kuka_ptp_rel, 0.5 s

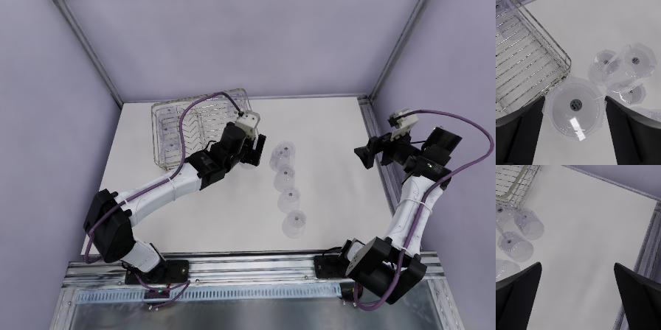R joints -37 64 62 -37 -56 -34, 298 -365 278, 85 41 -34, 44 -90 0, 90. L joints -48 89 70 -8 -17 -8, 344 -9 228, 79 -43 -44, -49 -87 -1, 71. Camera -156 -6 947, 51 1 -86, -3 -100 -2

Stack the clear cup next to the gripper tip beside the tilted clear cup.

R: PTP_REL {A1 -0.11, A2 -0.02, A3 -0.05, A4 0.02, A5 -0.29, A6 -0.16}
R: GRIP(89.8)
L: PTP_REL {A1 -11.42, A2 -1.32, A3 0.28, A4 -5.13, A5 -11.83, A6 -7.83}
L: GRIP(30.8)
